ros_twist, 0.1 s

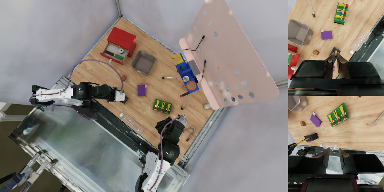R 202 -225 255, 43 24 -87, -11 -94 -31, 32. L 190 80 226, 44 -61 -66, -84 -55 -5, 8. Camera 170 -107 1087, 13 8 -99, 60 -80 1

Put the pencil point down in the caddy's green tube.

right_twist: {linear: {x: 0.051, y: 0.136, z: -0.026}, angular: {x: 0.48, y: 0.41, z: -0.13}}
right_gripper: {position: 0.031}
left_twist: {linear: {x: 0.006, y: -0.025, z: 0.017}, angular: {x: -0.07, y: -0.44, z: -0.07}}
left_gripper: {position: 0.000}
